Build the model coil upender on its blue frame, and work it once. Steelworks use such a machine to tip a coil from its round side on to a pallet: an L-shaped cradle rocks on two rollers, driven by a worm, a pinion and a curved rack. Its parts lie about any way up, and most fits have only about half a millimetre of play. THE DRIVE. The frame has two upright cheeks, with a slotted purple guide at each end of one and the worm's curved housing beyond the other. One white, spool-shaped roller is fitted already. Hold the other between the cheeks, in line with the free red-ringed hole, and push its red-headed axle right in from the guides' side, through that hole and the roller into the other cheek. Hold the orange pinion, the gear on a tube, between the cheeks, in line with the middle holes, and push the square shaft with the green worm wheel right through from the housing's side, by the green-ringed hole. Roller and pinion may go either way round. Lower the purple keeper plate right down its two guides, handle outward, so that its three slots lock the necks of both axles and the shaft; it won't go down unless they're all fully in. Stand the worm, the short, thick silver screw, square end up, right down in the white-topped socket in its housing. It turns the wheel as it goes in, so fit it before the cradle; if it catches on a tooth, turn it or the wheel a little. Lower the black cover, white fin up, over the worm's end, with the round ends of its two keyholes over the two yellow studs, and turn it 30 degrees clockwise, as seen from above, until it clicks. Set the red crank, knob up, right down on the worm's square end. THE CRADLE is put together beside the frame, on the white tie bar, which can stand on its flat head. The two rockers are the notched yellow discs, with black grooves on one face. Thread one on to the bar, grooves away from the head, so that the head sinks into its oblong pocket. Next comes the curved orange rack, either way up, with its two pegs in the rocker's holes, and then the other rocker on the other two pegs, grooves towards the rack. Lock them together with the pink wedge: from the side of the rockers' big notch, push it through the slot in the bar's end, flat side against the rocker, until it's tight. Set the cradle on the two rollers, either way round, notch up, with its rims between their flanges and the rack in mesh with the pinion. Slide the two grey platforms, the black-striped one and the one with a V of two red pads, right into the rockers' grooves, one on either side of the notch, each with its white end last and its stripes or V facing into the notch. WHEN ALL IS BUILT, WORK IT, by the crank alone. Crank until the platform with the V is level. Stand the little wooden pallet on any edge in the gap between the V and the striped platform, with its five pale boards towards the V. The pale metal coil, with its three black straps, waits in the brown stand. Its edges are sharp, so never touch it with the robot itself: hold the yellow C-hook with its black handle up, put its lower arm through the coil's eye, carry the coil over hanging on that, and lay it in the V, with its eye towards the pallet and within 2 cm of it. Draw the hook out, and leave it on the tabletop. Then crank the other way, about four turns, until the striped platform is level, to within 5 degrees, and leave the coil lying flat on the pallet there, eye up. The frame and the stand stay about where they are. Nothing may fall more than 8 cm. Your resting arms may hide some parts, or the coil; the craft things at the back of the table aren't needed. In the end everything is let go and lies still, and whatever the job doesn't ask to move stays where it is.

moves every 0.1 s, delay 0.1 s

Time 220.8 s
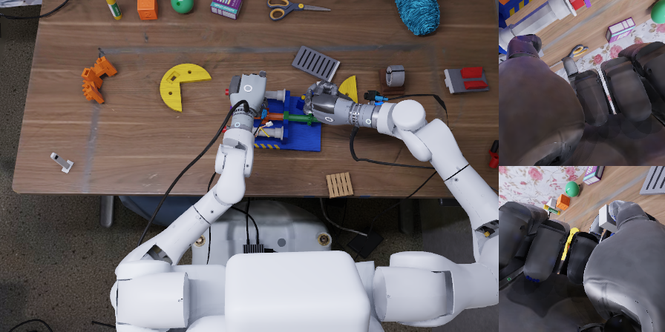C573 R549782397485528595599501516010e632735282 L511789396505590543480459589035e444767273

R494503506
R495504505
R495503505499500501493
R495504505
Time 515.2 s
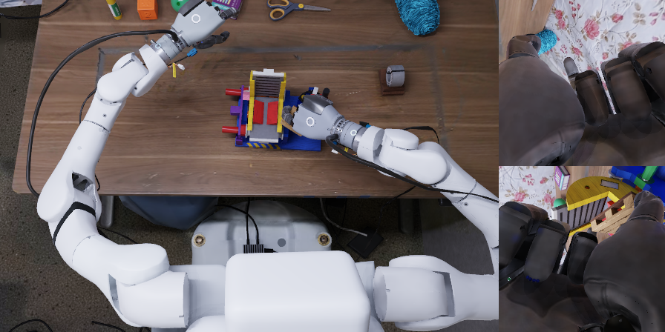C573 R537765369508575565585529456063e637728275 L490756426535574557538433564036e413732303

R476493515512490489490
R476495515512490489490
R476499514511490489490
R477501515511490489490
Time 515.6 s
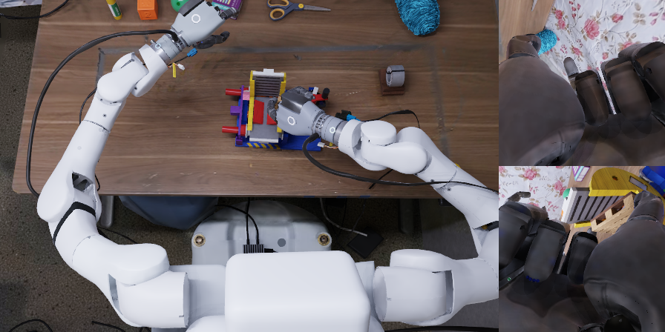C573 R528763376510560579594520473063e632733286 L490756426535574557538433564036e413732303

R478505513511491490490
R480507510509492492490
R482508505506493494490
R487508505505495495490
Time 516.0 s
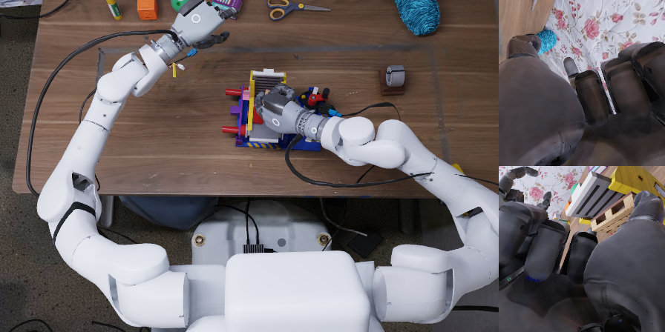C573 R521765381508546589598511486063e626736294 L490756426535574557538433564036e413732303

R490508504503496496490
R491508502502497497490
R492505503503497497490
R493506502502497497490
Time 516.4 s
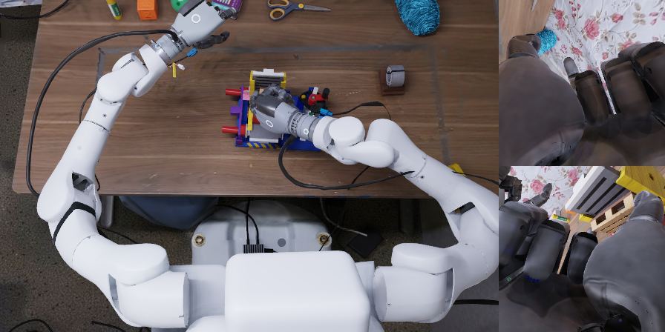C573 R518767383506540591599506490063e624738297 L490756426535574557538433564036e413732303

R493506502502497497490
R493506502503497497490
R495504500
R496503499
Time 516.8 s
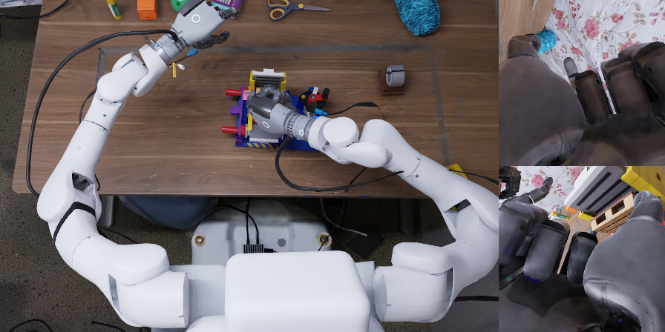C573 R516769385505536593600502494063e622738298 L490756426535574557538433564036e413732303

R498501500
R498501499
hold
hold
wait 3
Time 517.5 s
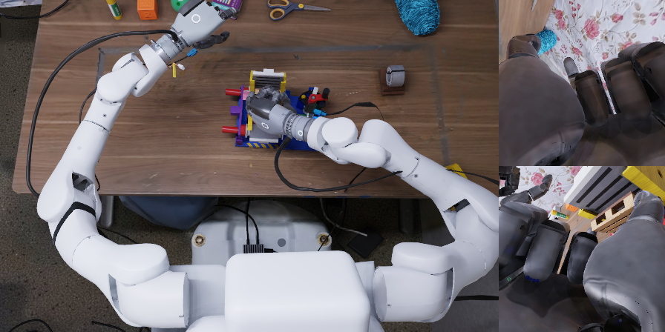C573 R516769384504536593600502495063e622739298 L490756426535574557538433564036e413732303

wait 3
R500501502496500500490
R500501503492500501490
R502497506495500501490
R503495507
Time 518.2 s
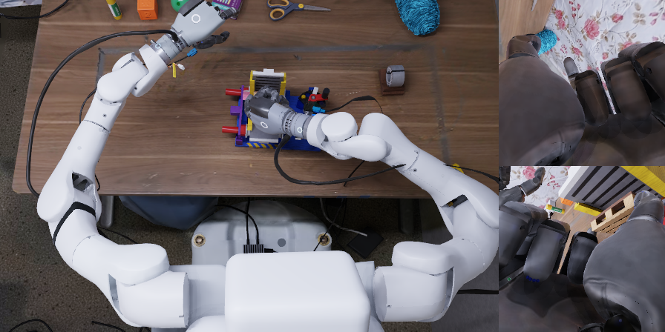C573 R515770384503542591600502496063e621738301 L490756426535574557538433564036e413732303

R501498502
hold
hold
R500499502
R500500504
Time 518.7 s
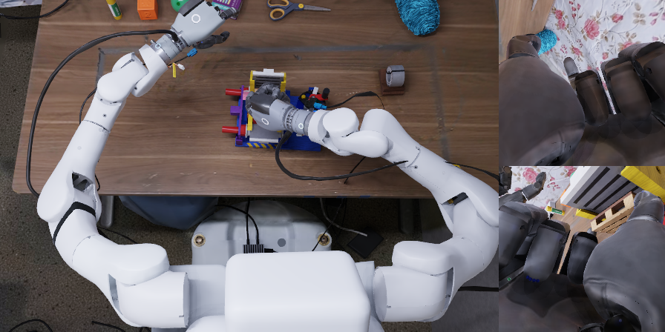C573 R515770385503543590600502495063e621738301 L490756426535574557538433564036e413732303

R501500505
R501501505501501500490
R500501504
R499502502
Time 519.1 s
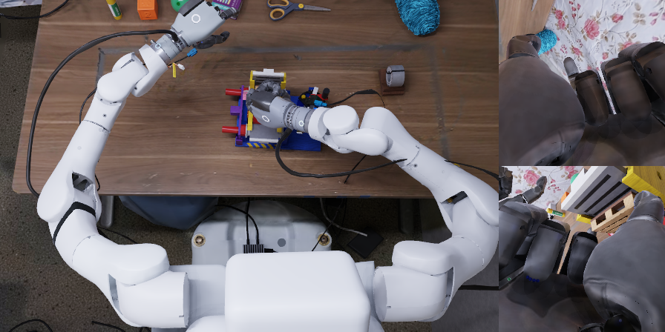C573 R516770387504542591600502495063e620738302 L490756426535574557538433564036e413732303

R500502502
R500502503
R499501502
hold
